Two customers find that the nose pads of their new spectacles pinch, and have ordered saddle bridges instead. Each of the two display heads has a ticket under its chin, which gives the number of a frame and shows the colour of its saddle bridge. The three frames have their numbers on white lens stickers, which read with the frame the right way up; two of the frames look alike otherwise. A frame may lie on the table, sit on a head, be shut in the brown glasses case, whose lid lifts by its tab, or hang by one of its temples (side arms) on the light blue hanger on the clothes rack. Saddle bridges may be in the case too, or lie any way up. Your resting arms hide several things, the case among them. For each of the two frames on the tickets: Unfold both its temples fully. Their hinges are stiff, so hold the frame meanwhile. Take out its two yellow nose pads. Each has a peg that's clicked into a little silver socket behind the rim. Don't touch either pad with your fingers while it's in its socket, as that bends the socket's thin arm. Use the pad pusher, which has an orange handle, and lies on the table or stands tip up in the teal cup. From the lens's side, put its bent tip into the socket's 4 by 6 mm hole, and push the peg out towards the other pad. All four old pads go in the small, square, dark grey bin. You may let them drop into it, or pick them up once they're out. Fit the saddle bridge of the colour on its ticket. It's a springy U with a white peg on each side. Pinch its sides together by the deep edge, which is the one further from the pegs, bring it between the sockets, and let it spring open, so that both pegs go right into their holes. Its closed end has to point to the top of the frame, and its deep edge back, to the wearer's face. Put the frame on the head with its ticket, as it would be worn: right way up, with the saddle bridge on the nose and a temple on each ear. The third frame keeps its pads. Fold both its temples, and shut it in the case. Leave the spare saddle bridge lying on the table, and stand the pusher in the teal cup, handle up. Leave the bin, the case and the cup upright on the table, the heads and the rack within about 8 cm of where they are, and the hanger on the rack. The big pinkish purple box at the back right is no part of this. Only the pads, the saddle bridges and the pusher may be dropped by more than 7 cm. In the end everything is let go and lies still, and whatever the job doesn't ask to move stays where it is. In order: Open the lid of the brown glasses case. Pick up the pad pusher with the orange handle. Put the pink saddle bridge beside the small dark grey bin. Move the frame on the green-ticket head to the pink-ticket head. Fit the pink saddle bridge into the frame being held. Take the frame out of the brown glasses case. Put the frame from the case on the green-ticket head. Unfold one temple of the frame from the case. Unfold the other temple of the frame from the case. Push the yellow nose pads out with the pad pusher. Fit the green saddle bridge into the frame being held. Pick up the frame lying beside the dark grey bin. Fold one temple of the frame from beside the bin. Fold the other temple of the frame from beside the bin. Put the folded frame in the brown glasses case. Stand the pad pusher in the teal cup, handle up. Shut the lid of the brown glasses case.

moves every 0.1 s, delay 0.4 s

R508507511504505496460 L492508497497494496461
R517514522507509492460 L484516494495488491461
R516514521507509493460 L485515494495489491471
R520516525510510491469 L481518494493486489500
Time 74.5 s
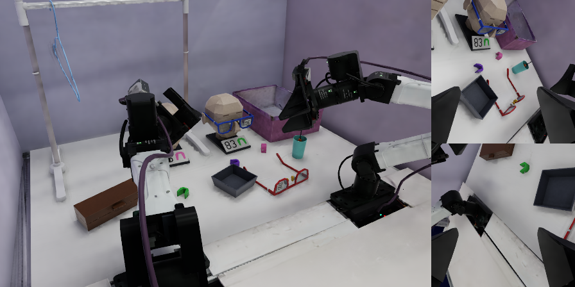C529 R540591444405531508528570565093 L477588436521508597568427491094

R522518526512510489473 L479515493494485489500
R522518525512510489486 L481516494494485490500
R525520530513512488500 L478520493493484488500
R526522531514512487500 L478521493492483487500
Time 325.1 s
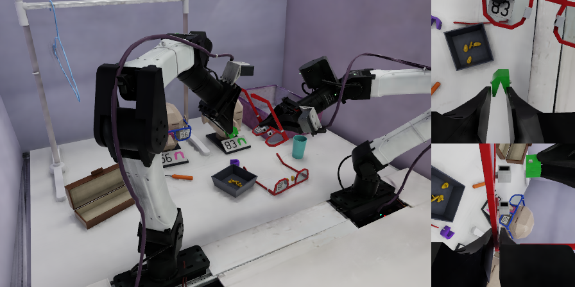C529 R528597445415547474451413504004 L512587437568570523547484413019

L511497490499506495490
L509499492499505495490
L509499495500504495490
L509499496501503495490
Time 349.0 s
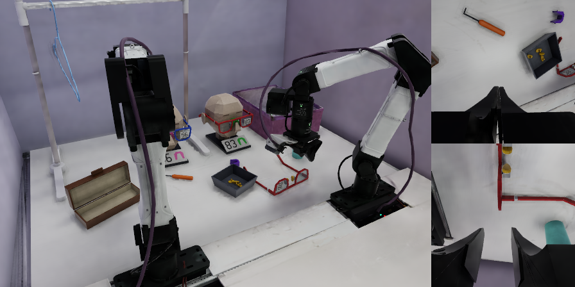C529 R569632459503600495442506581030 L461602451519585549587462531000

R492523499501502501500
R491520502502502502500
R491517504502502503500
R491515504502501503500
R492514504
R493511503
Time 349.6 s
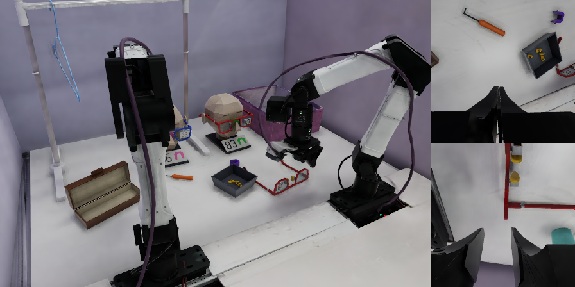C529 R570637457506600494443509582030 L461602451519585549587462531000

R493510503
R493510503
R494510503
R495511503
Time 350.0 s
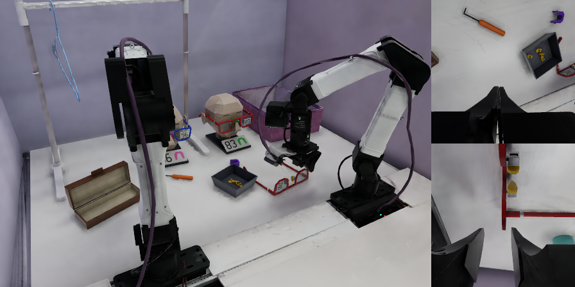C529 R569641458505600494444508582030 L461602451519585549587462531000

R495511503
R495510503
R495508503
R494505503
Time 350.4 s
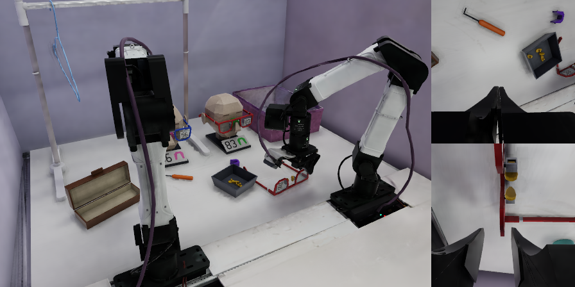C529 R569643458505600494444507583030 L461602451519585549587462531000

R495504503
R495503503
R496503502
R497503502
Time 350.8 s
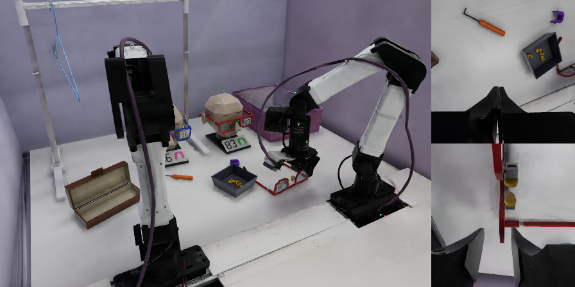C529 R569645458504600494444507583030 L461602451519585549587462531000

R498502502
R499501501
hold
hold
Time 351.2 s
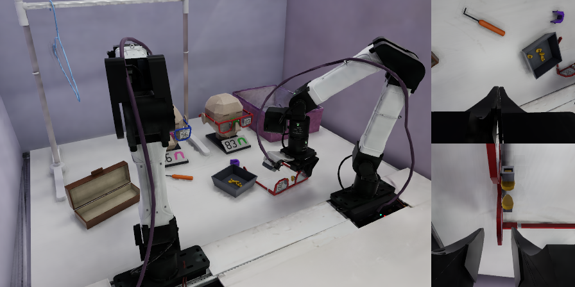C529 R568645458504600495444506583030 L461602451519585549587462531000

R501500500500500499470
R501500500500500499470
R501500500500500499480
hold
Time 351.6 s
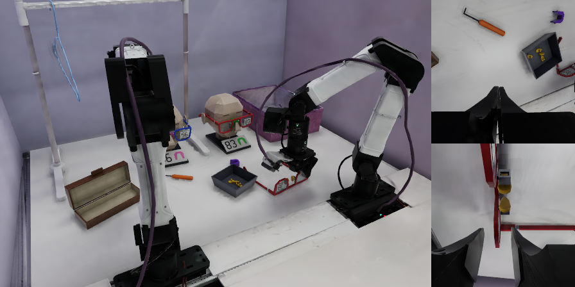C529 R567646458503600495444506582030 L461602451519585549587462531000

hold
hold
hold
hold
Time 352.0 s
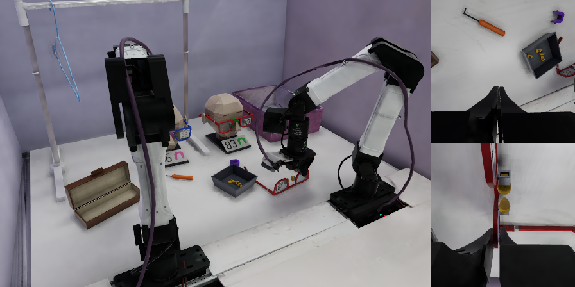C529 R567646458503600495444506582004 L461602451519585549587462531000

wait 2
R498486501 L489504499499497501500
R497472501 L478509498498495501500
R486462500505499502496 L466514496497492503500
R475458500509499504496 L459519495496490503500
R476463499510499504496 L464519497496492504500
R472468500512501504496 L464521498496492504500
R469473503514502504496 L463522498496492505500
R463474503516502504496 L460523497496491505500
R471480504513502504496 L468519498496493504500
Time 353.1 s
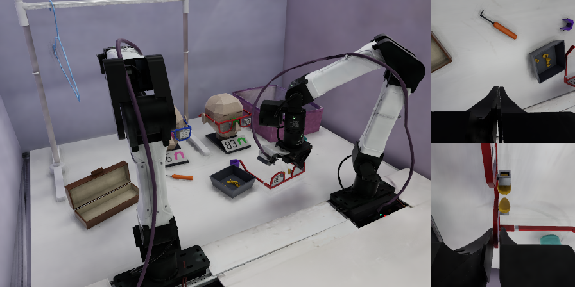C529 R561636458502600501441501581004 L451604449514586550584463539000

R470479505514503505496 L479514500497496503500
R469477506515503505496 L489510501497498502500
R460474506518502506496 L493508501498499502500
R467478505514501506496 L494508500497499502500
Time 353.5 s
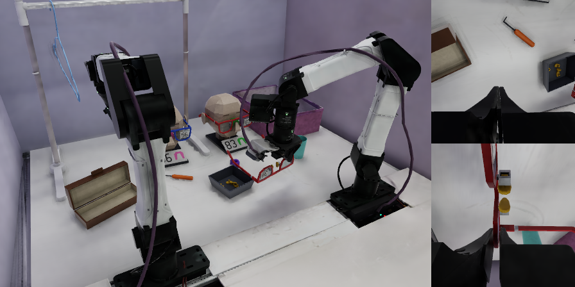C529 R550630457499599513439489579004 L442608447508587549582467547000

R468478507515502506496 L494508501497499502500
R467476508516502506496 L495508500497499501500
R458473507519501507496 L496505500
R466477506515501507496 L498501500
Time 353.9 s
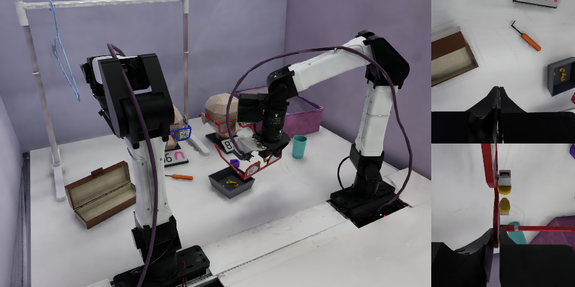C529 R540626456496597525439478576004 L441609448507587549582467547000

R467481507516501506496
R466483509518501506496
R457484508520501507496
R452487506521500508496
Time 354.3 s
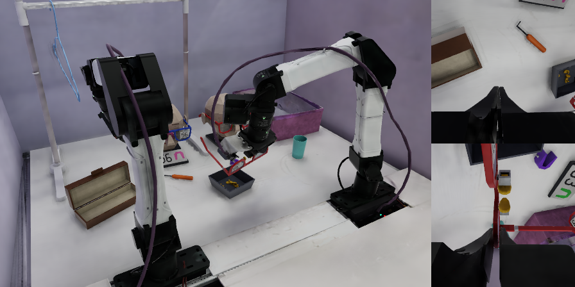C529 R529622456492593537440466572004 L440611447506589546582470549000

R451487507522500510496
R451487509522500511496
R449486509523500512496
R447485508523500512496
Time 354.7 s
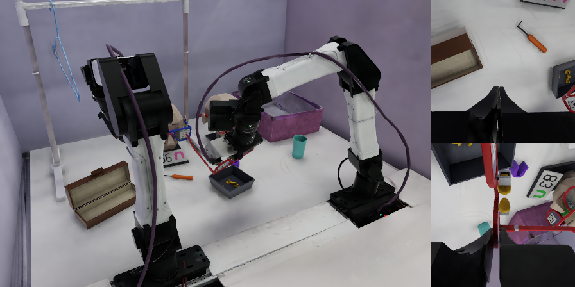C529 R518622456490586549439455566004 L439611447505589546582470549000

R449484508522500512496
R462482508518501511496
R469481508516501510496
R473479508515501509496
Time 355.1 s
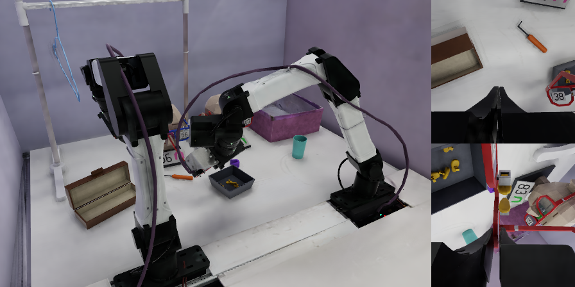C529 R504624456485576563439442555004 L439611447505589546582470549000

R473479506514500509496
R476482505513500508496
R481483505512500507496
R482481505511500506496
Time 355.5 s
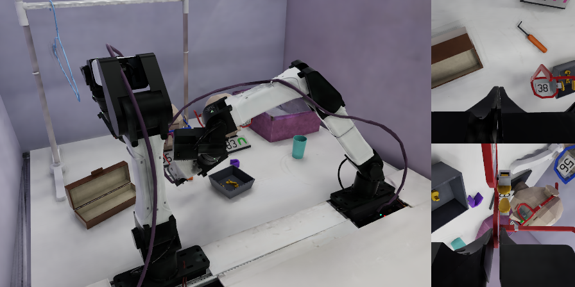C529 R494624457481567572442433547004 L439611447505589546582470549000

R483480506510500506496
R484480505509500506496
R486481505509500505496
R487481505509499505496
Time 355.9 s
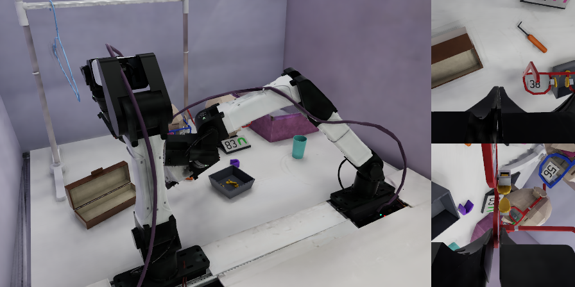C529 R489625456479561576444429542004 L439611447505589546582470549000

R489482505508499504496
R492481505508500504496
R493481505507500504496
R494482504506500504496
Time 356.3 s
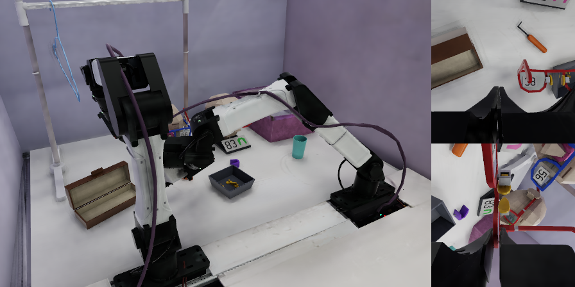C529 R485625457477558578446426539004 L439611448505589546582470549000

R495482504506500504496
R495482504505500504496
R496483504505500504496
R496486502503500504496
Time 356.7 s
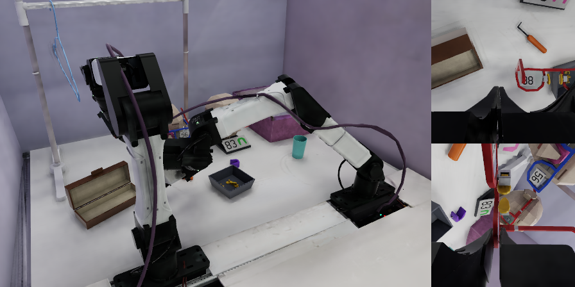C529 R484625457477557579445425538004 L439611448505589546582470549000

R498490502502500503496
R499493501
R499494500
R500495500
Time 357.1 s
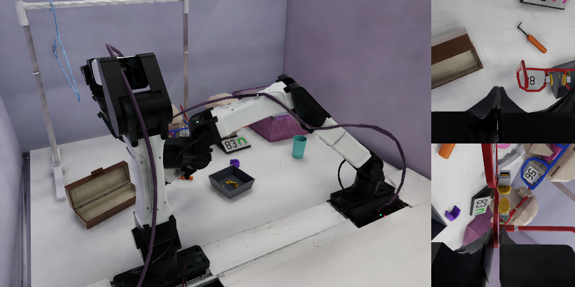C529 R484622458476553581446423534004 L439611448505589546582470549000

R501495500
R501496500
R501496500
R501496500
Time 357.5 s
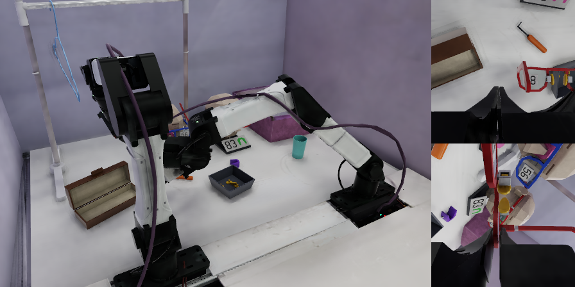C529 R483622458475552582447422533004 L439611447505589546582470549000

R501496500
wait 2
R501503500
R501504500
R501504500
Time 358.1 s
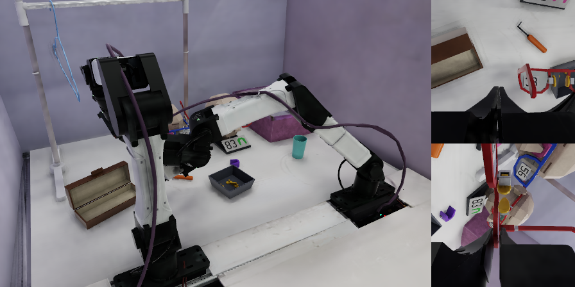C529 R483620458474551582449421534004 L439611447505589546582470549000

R501504500 L499504508502500500500
R501504500 L497507515503499499500
R501504500 L495511522504499498500
R501504500 L494515528504499498500
R500503500 L500513528503499498500
R500503500 L506507526503499499500
R500502500 L512499523503499500500
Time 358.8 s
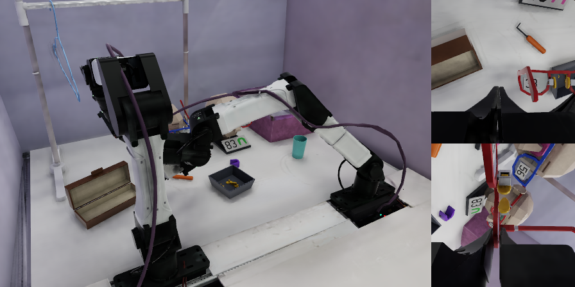C529 R483620458475551582449421533004 L439611449506588548582469548000

R500502500 L518495522
R500502500 L522496521
R500502500 L523498519
R500502500 L525501518
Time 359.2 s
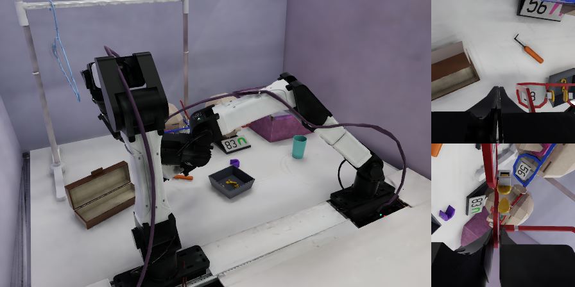C529 R483620458475551582448421533004 L439613454507587549581466549000

L526503516
L526507515
L527509514
R500502500 L527513511
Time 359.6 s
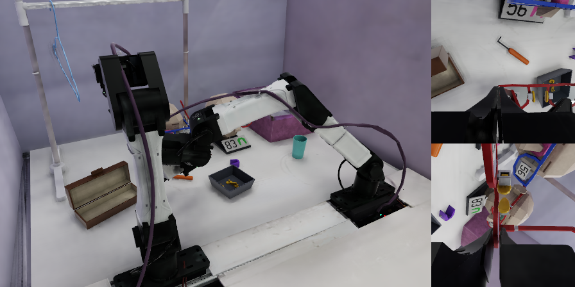C529 R483620458475551582448421533004 L446611458508586550581465547000

L527518508500497501500
L519518504499497500500
L516519500500497501500
L513517500500497501500
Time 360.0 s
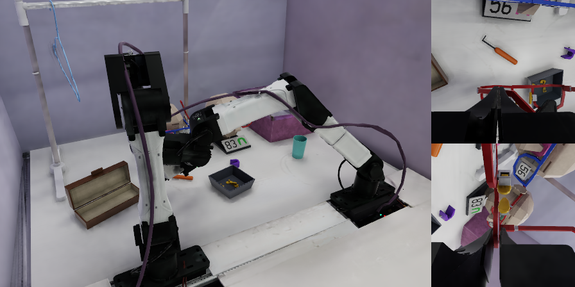C529 R483620458475552582448421534004 L455610462508586550582466546000

L514519498
L513515498
L510513498
L509512497
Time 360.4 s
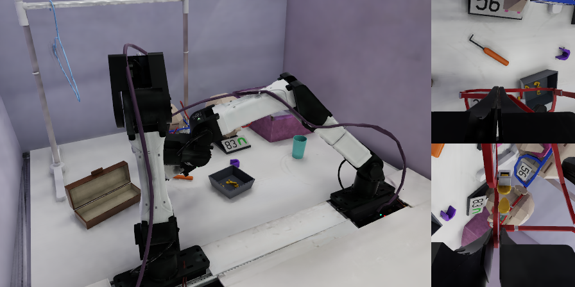C529 R483620458475552581448422534004 L460615463508586550581465547000

L509512496
L509513496
L509513495
L508513495
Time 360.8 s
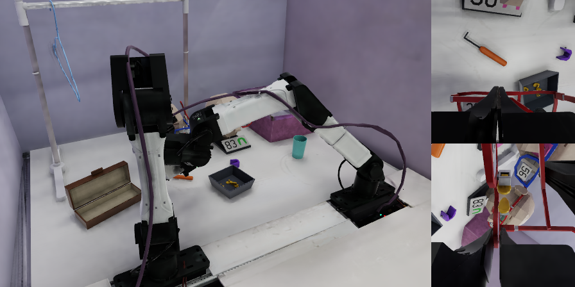C529 R483620458475552581448422534004 L462617463508586550581465548000

L507512495
L505509496
L504508496
L503507496
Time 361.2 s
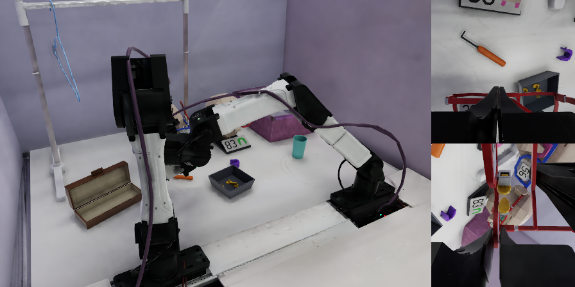C529 R483620458475552581448422534004 L464619462508586550580465548000

L503507496
L503507496
L503506497
L501504497
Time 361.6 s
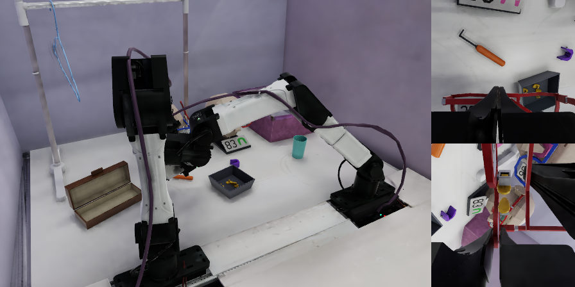C529 R483620458475552581448422534004 L465620462508586550580465548000

L500503498
L500502498
L500502498
L500502499
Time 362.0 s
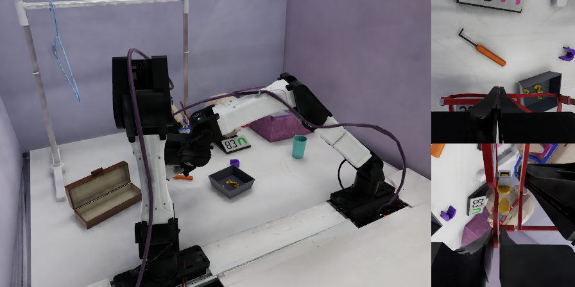C529 R483620458475552581448422534004 L466621462506586551581466548000

L500501499
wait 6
L498495498
L496489498
L497482491
L499476483
L509467489
L519460495
